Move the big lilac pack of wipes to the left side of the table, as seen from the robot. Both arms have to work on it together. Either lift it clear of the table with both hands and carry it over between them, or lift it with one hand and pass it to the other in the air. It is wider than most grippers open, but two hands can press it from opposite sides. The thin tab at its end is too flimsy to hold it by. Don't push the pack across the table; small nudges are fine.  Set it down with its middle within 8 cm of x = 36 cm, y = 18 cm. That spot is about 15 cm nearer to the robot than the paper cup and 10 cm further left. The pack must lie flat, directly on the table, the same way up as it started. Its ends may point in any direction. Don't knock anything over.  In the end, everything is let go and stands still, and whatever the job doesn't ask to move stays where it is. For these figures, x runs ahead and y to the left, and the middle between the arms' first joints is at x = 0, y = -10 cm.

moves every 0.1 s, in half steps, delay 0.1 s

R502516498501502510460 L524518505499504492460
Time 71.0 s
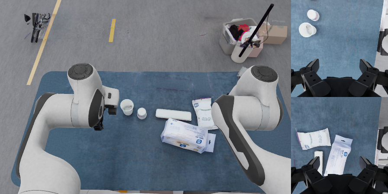C561 R583697332501600502495502400085e577614212 L456696336499600502498502400085e453614216

R503534494504506519460 L545538512496506485460
R505546495505506525460 L558552518497508479460
R503544494505506523460 L554548519496508481460
R501534496503506521460 L549538514496506481460
R502534496503506521460 L551540515496508483460
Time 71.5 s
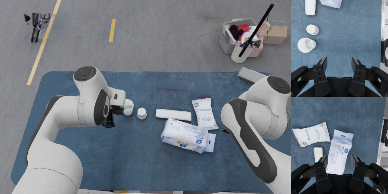C561 R584706330484599505489503401047e579614212 L468706338513599499492500400047e450611224

R501538496505506523460 L554544519498508482460
R502538496505506521468 L550542517496506481467
R502538496503504521478 L549542514496508481477
R500538498503504523488 L550540517496508481487
R504538501505506521500 L552540517498506484500
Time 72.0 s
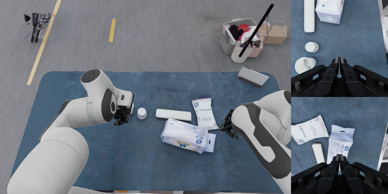C561 R585715329465593510483504402002e583614213 L480717341528596494484498401003e449607237

R504538499505506521500 L552542517496506483500
R501538496505506523500 L552542517496508481500
R502536496503506521500 L550540517496508481500
R504538499503506521499 L550540519498506482499
R500536498505506523499 L554540517496508481499
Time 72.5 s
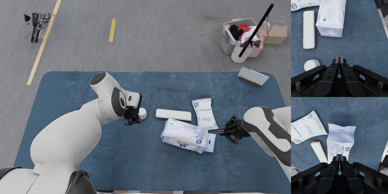C561 R586725328449584516476503403001e589612219 L494728345542590488477498403001e452606254

R504538499505506521499 L550542517496506483499
R504536499504506519499 L548540518496506483499
R500530500504504519499 L544532516498506484499
R504528501504504517499 L539530513498506486499
R504522501502502512499e504490549 L531526512499504490499
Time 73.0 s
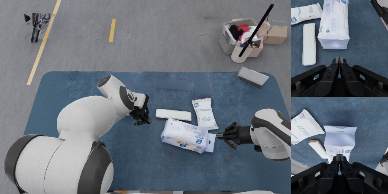C561 R587734326435573522470502405001e595610229 L506738348554583482471498404001e458608270

R502512502501502506499e498492532 L519514509499502494499
R500510502501502506499 L516510504499502494499
R500508500503502506499 L518510504499502494499
R502510498501500506499 L517514506499502494499
R502510500499500506499 L515512506
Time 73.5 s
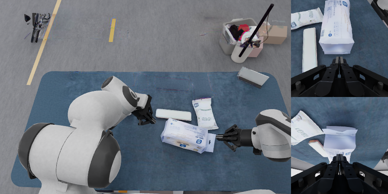C561 R587738326431568524468501405001e596608237 L511742349558579480469499405001e461610277

R500508502 L513508506499502496499
R502508500501502504499 L512510504499502496499
R500508500501502504499 L514512504499502494499
R500506500501500504499 L510508503
R500504500 L506502503
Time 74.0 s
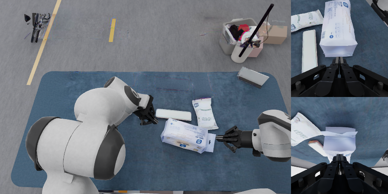C561 R587740326428565525467500406001e596608241 L514744350560577478467500406001e463612281

hold
hold
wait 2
R496530501 L506530501
R492560503502502500499 L510560501
R494564503 L510564501
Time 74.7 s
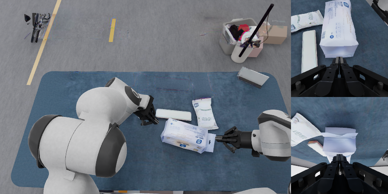C561 R587743326428564526466500406001e595608247 L515748350561576478467499406001e464613283

R489554509 L514554500
R486548512 L516546500
R483542506 L521540495
R477524509 L523524495
R476496517 L527498497
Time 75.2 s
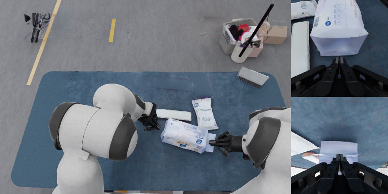C561 R583757327428565525467500406001e585610275 L519761349561576478467499406001e469619293

R479496509 L523496493
R477500505 L521500491
R473500509 L524498489
R475498507 L521498491
R475498505 L524496489
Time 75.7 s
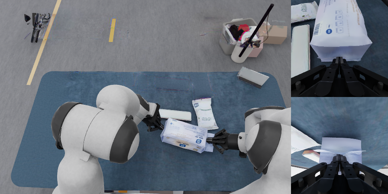C561 R580756329429565527466501406001e585610273 L522761348560577479467500406001e471618292

R477492503 L522490489
R477486503 L519484490
R477460503 L520458488
R478440501 L522436489
R480418501 L522416487
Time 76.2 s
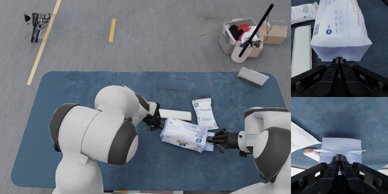C561 R580752330430566527466501406001e588609266 L522757349560578480468501405001e469617290

R480416497 L522412485496504498499
R478448497 L520446484496504498499
R478482497 L520480484
R478506497496496503499 L520506482494502497499
R479500503 L522498489
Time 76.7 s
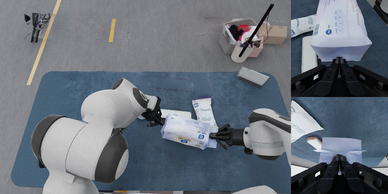C561 R580740329429565527465501406001e597608240 L522745348559578479467500406001e465612280

R481492504 L523488493
R480494501 L523490491
R480494499 L522490489
R480494499 L522490489
R480494499 L522490489
R480494499 L522490489
R480494499 L522490489
R480494499 L522490489
R480494499 L522490489
R461494503499496504499 L502490486499498496499
R445494507499492504499 L482490484499494496499
R422496512499488504499 L460490483499492496499
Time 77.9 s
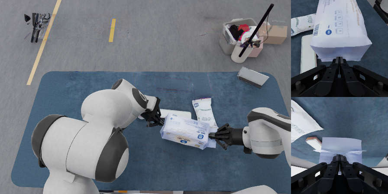C561 R578740330429565526466501406001e597608242 L520745348560578480468500405001e464612280

R416496513499488504499 L454490482499492496499
R436496508500492502499 L476490485499494496499
R435496506500492502499 L476490485499496496499
R427496507499492504499 L468490486496496498499
R410496508498490504499 L449490485496494498499
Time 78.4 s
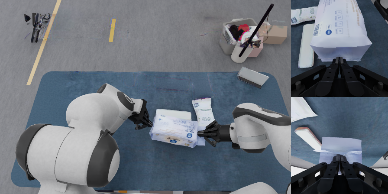C561 R564740332427565521473501404001e595608246 L505745347561578485476501403001e459610276

R410496508498492502499 L449488485
R416496507500494502499 L457488490499498496499
R415496505499494504499 L457490488
R413496505 L453490490
R411494505 L453490492
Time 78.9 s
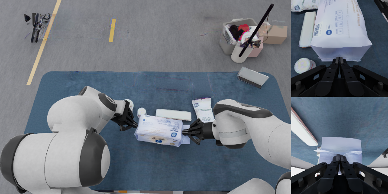C561 R546740334426565517478501402001e592607252 L486745346561578488480500402001e454609273

R413494505 L454490494497502494499
R413494505 L454490494497502494499
R412496507 L456492496
R413494505 L456492496
R413494505 L456492494
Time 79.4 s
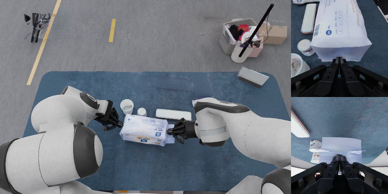C561 R527740335426565516479500402001e585607257 L467745346562578488481501402001e450609274

R411494505 L454492496
R410494506 L454494496
R411494505 L454494496
R413494505 L456494496
R413494505 L456492496
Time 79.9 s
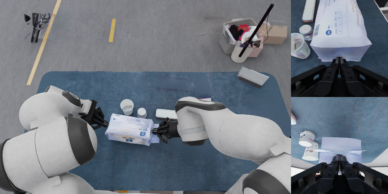C561 R509740336426565516479500402001e575607262 L449744347562578488480501402001e446610278

R410496506 L454496498
R411498505 L454498498
R411500505 L454500498
R413506505 L456506496
R415512505 L458512499
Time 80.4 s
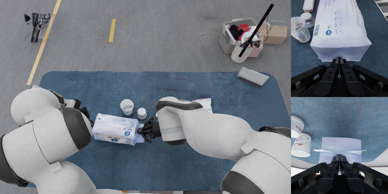C561 R490741337426565516479500402001e564609266 L431745348562578488480500402001e442613285

R421514506 L466514498
R431524505 L476526499
R439534504 L482534498
R453536504 L498538498
R467530504 L510530497
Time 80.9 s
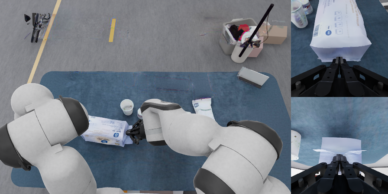C561 R477749337426565516479500402001e551614271 L417753348561578487480500402001e438619294

R479514503e488512519 L522516499
R480508501e494508517 L525512497
R479506503 L522510499
R478506501 L522510499
R476504501 L521508497
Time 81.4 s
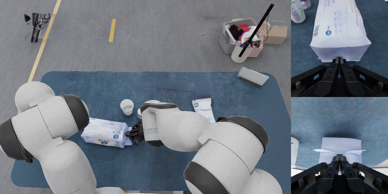C561 R477755338426565516479500402001e547617275 L417759348562578487480500402001e437622299

R478502501 L523506497
R484500498 L514502498
R492496497 L508500501
R505494495 L496498503
R517492492 L485496506
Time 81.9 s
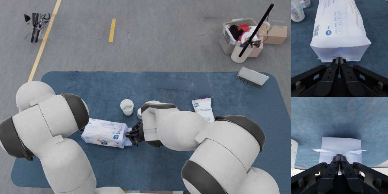C561 R477756338426565516479500402001e547617275 L416760348563577487479500402001e436623300

R534468490500500500540 L469472508500500500540
R542448489500500500540 L459448509500500502540
R539416491500498500540 L461414505500500500540
R536402489498498500540 L467398504498500500540
R521440493498500498540 L482438500498500500540
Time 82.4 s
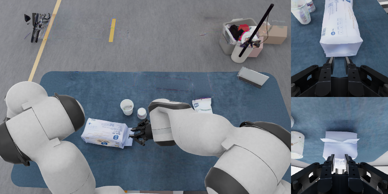C561 R485743336425564516479500402028e558611269 L408747350563576487480501402028e435622297

R507484493500500498540 L496484499498500500540
R499520496498498498540 L504516497498500500540
R496510501498500500534 L502508502500500502534
R498496504500500500525 L498496504502500502525
R500500498500500500515 L500496500500500500516
